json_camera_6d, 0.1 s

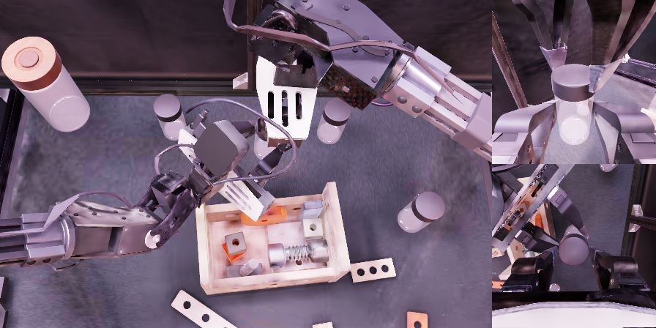R 38 -56 602, -2 37 93, 1 -93 37, 43. L 35 -40 649, 69 -57 44, 70 67 -23, 35. Camera 752, 0 -36 -93
{"right": {"position": [0.038, -0.056, 0.602], "rotation": [-1.000, -0.021, -0.016, 0.014, -0.927, 0.374], "gripper": 0.043}, "left": {"position": [0.035, -0.040, 0.649], "rotation": [0.163, -0.473, -0.866, 0.704, 0.670, -0.234], "gripper": 0.035}}

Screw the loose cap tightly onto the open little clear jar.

{"right": {"position": [0.038, -0.057, 0.602], "rotation": [-1.000, -0.021, -0.016, 0.014, -0.927, 0.374], "gripper": 0.040}, "left": {"position": [0.033, -0.036, 0.656], "rotation": [0.188, -0.487, -0.853, 0.704, 0.672, -0.229], "gripper": 0.000}}
